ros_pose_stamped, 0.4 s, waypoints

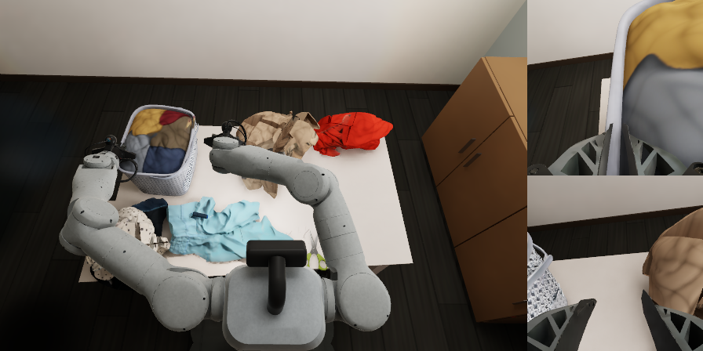R 623 168 261, 76 10 -65, 0 -99 -16, 41. L 606 575 216, 81 10 -57, 1 -99 -16, 11. Camera -121 36 1251, 50 -1 -87, 1 -100 2
right_pose: {position: {x: 0.6227, y: 0.1680, z: 0.2612}, orientation: {x: -0.907, y: 0.032, z: -0.414, w: 0.072}}
right_gripper: {position: 0.0408}
left_pose: {position: {x: 0.6055, y: 0.5754, z: 0.2156}, orientation: {x: -0.886, y: 0.034, z: -0.456, w: 0.075}}
left_gripper: {position: 0.0107}

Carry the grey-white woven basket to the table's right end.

right_pose: {position: {x: 0.6227, y: 0.1680, z: 0.2611}, orientation: {x: -0.907, y: 0.031, z: -0.414, w: 0.073}}
right_gripper: {position: 0.0407}
left_pose: {position: {x: 0.5937, y: 0.4929, z: 0.2139}, orientation: {x: -0.890, y: 0.034, z: -0.454, w: 0.042}}
left_gripper: {position: 0.0000}
